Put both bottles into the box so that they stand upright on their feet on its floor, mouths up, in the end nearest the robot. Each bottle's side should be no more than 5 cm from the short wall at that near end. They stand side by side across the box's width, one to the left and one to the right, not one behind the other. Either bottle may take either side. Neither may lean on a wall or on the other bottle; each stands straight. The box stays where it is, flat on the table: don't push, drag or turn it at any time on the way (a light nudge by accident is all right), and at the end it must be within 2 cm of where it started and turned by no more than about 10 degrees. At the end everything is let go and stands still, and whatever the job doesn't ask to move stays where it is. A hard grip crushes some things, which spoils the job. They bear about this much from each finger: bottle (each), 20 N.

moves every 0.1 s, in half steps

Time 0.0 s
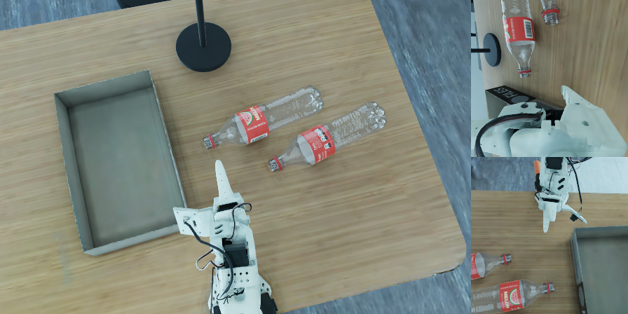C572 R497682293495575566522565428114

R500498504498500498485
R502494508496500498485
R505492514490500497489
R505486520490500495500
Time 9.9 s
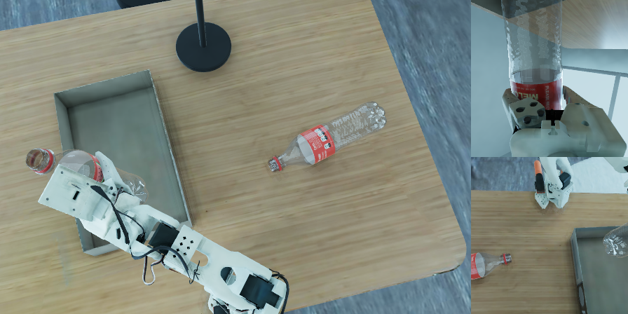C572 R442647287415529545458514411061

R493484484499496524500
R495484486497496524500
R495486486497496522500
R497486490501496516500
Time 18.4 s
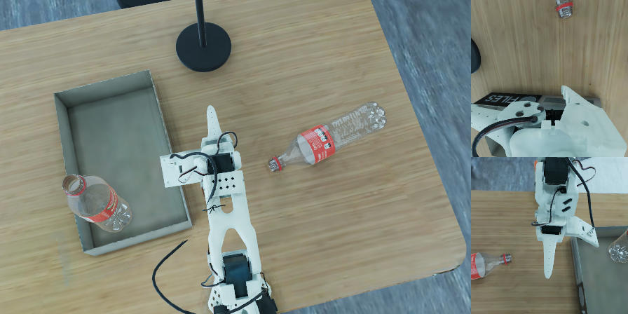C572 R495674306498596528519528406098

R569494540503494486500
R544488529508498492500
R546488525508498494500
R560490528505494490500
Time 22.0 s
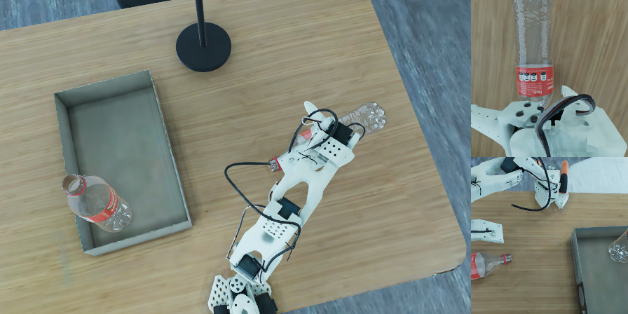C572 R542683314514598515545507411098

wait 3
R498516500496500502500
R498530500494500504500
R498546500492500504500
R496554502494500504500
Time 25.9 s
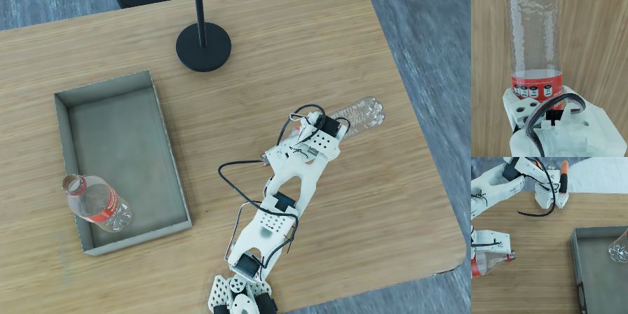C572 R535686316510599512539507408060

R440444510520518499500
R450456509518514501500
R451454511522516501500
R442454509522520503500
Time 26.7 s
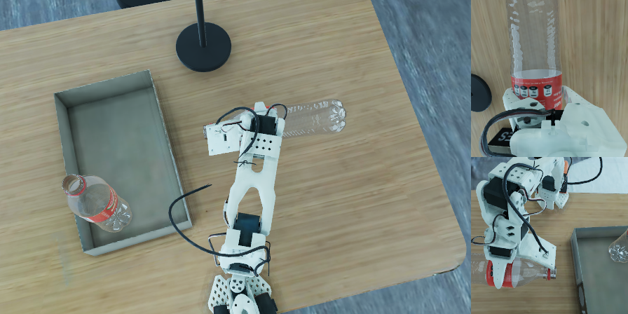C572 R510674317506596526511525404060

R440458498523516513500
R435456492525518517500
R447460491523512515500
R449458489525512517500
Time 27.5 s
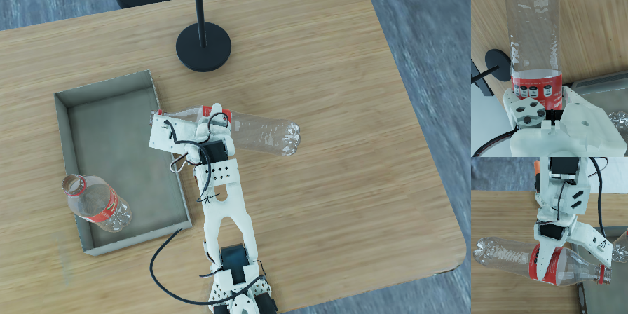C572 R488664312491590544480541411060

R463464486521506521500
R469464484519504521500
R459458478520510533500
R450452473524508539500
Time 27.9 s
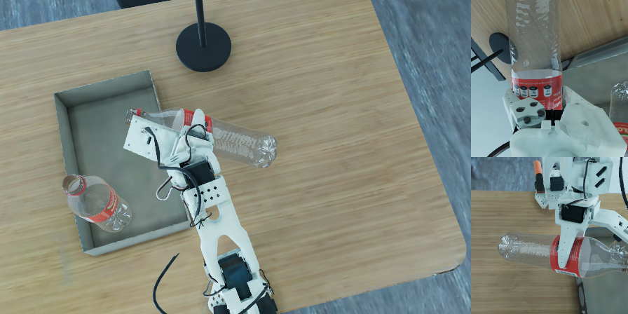C572 R480659308479583552467544417060

R454454471522506541500
R460456470518504541500
R464456470519502543500
R470458472517502543500
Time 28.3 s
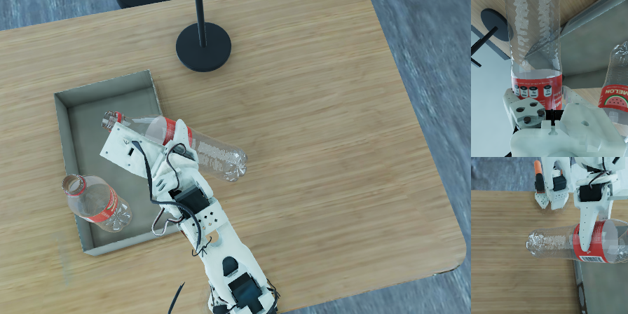C572 R471653302462570560452540422060

R472458470515500543500
R474462471513500543500
R476466471513498545500
R480468471511498545500
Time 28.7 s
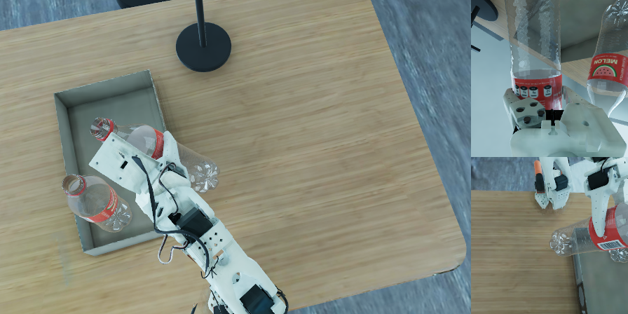C572 R465649297445555563441528424060

R482470473509496544500
R491476483508498530500
R495480484508498528500
R493478484508498534500
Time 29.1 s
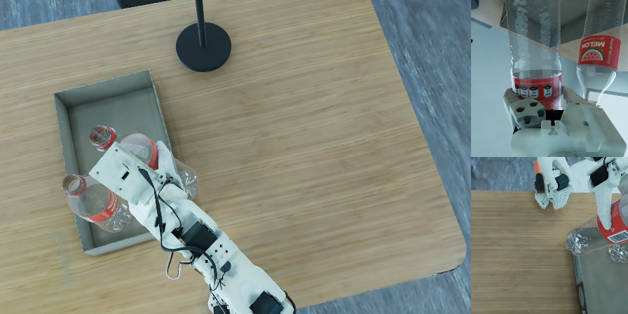C572 R462648293435542563438517424060

R495478482508496532500
R495480484508496528500
R495480484506496530500
R497480486506498528500
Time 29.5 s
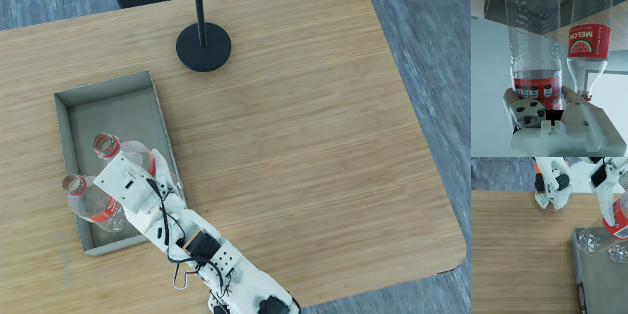C572 R460647291427531561438507422060

R499480488506498526500
R499482488506498528500
R502482492507498520500
R504482494507498512500
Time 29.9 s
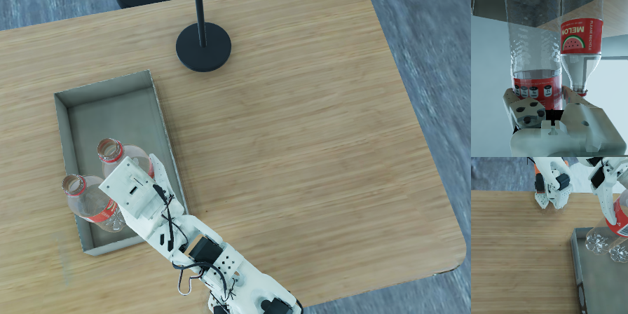C572 R459647289424524560438501421060

R506482496506500508500
R506482498506500508500
R504482498506500508500
R504482498506500508500
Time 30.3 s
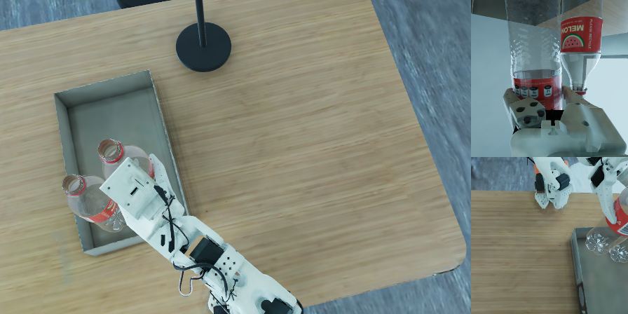C572 R460647289423523560438501421060

R504486498504500506500
R504490500
R502496500
R502496500
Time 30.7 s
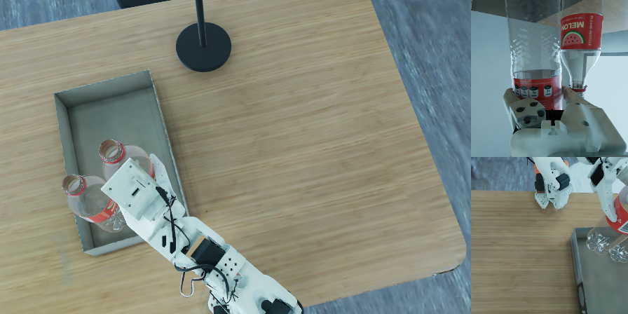C572 R460646289423521560438501421060

R502496500
hold
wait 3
R502516500498502500500
R502532500494502500500
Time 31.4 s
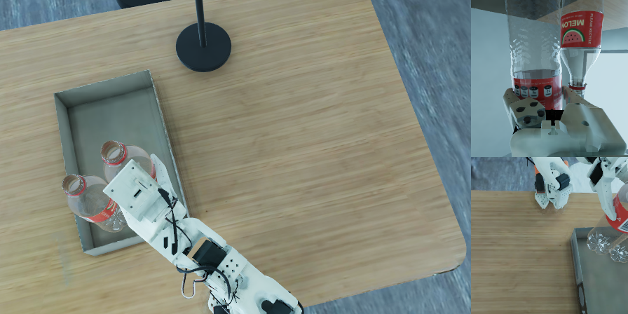C572 R460647289423519561438500421060

R502556502494502498500
R502566502
R502546500
R500538500
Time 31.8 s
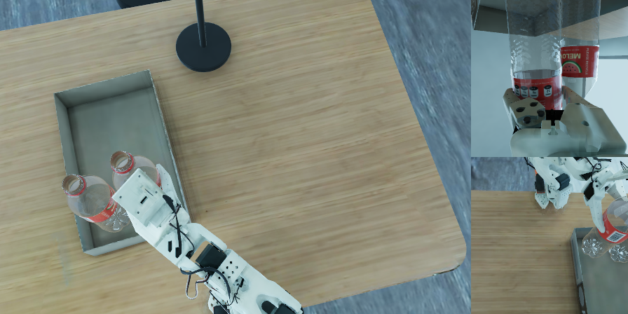C572 R460657288423521560438499421060

R500540502
R500544500
R500534500
R500528502
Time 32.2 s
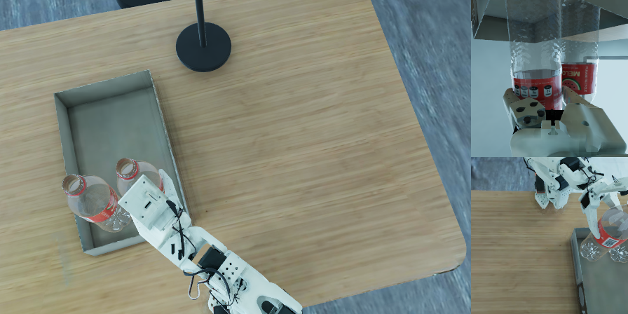C572 R460663288423521560438499421060

R500524502
R502522500
R502516500
R500518500
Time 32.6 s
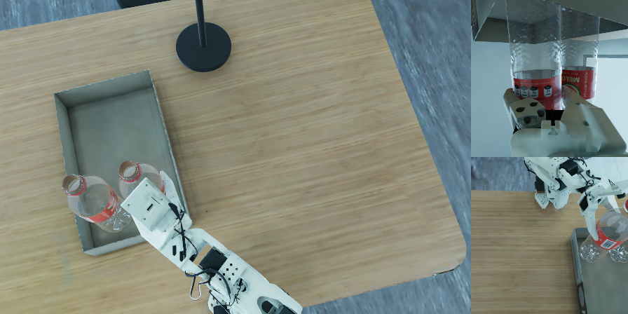C572 R460665288422518560438499421060

R500524502
R500528500
R502528500494500494500
R502524500494500494500
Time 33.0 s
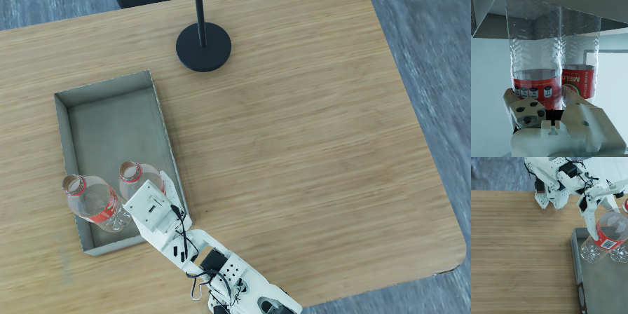C572 R460665288422514561439499421060

R500522500494500494500
R500522500494500492500
R502524502492502492500
R500524500492500492500
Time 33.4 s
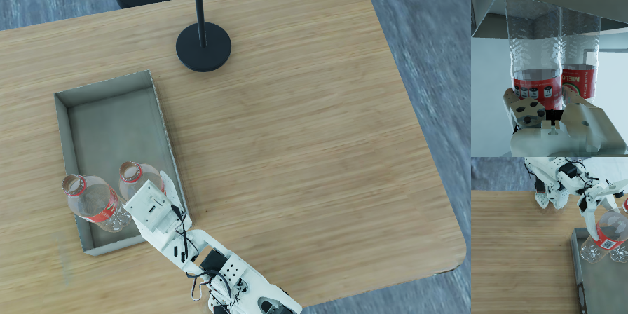C572 R460665288422513561439499421060

R500520500494500494500
R500516500496500494500
R502514500496500494500
R500512500496500496500
R500510500
R500510500
R500508500
R500506500
R500506500
R500506500
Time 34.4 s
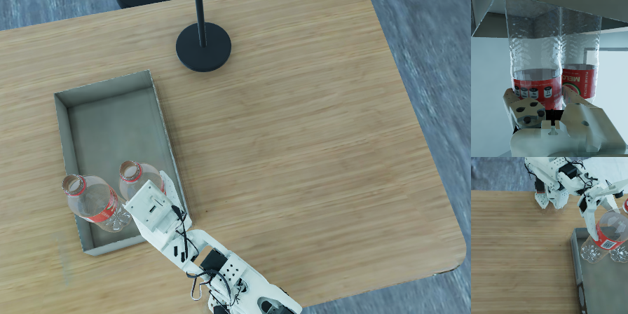C572 R460665288422513561438499421060

R500506500
R500496500500500500539
R498486498500498500539
R496466494504496504529
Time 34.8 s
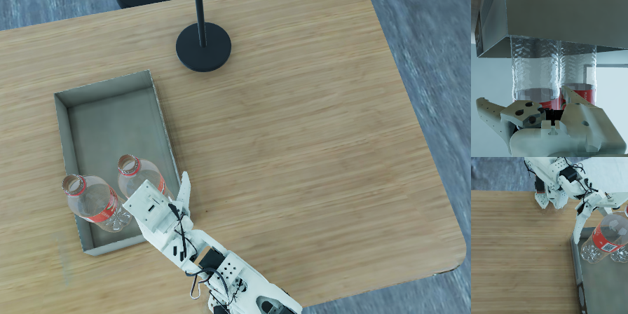C572 R461672288424526559438498421093

R494438492513494513510
R495446490511494513500
R495450490511494511500
R499446490511494509500
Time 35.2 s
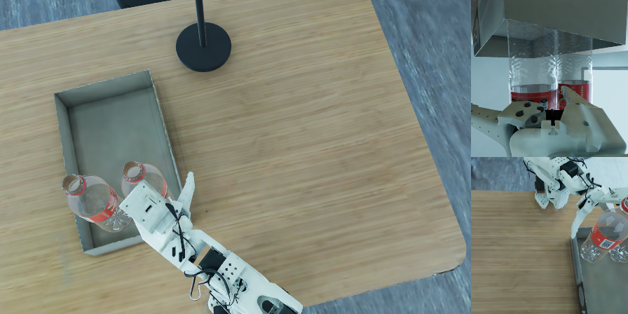C572 R460670287424530557440498420098

R503444488510494507500
R511440485506496504500
R517438481502498500500
R519438483502498504500
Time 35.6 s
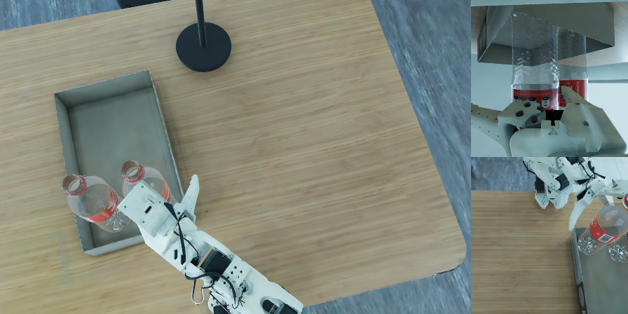C572 R464667284427542553440499420098

R519444487504500506500
R515448489506500508500
R511452491509500510500
R508458496511500511500
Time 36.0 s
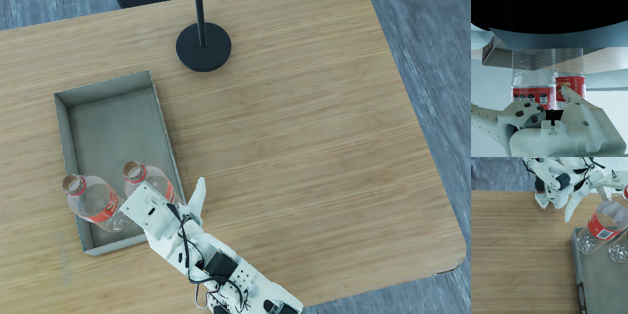C572 R466665282430549552440499420098

R508458496511500511500
R510456493509500510500
R512458493507500510500
R512458493509500510500
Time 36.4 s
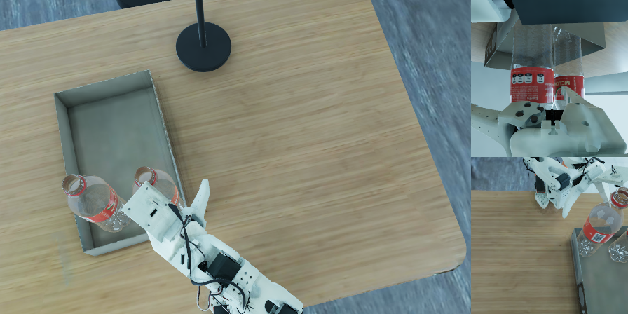C572 R468664281431553550440499420098

R506462496511500511500
R502462498511500515500
R502464500513500515500
R502466500513500515500
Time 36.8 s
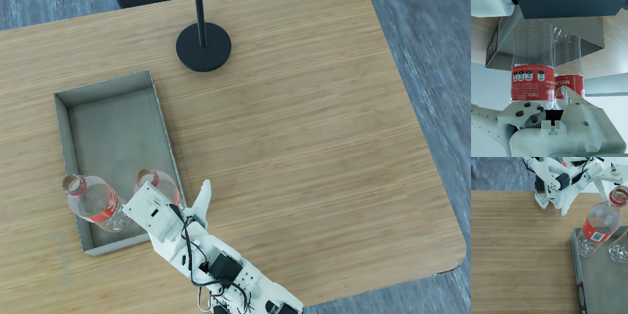C572 R469663280432553550440498420098

R500466500513498515500
R500466500513498515500
R500474500509498511500
R500484500506500508500
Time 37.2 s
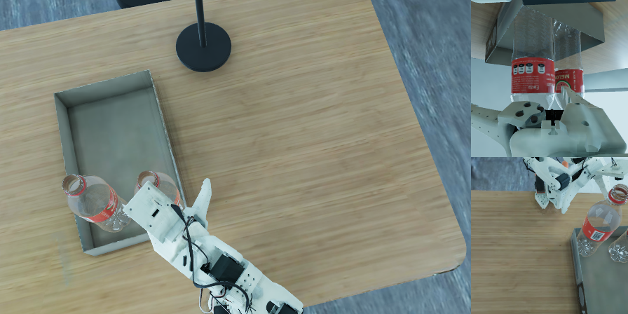C572 R469661280430550551440498420098

R500488498504500504500
R500492500
hold
hold
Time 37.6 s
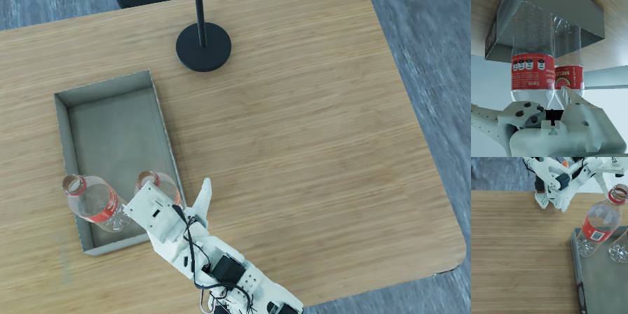C572 R469660280429548552440498420098

hold
R490502507506500508500
R483502513513500513500
R485504513511500509500
R489506511508500506500
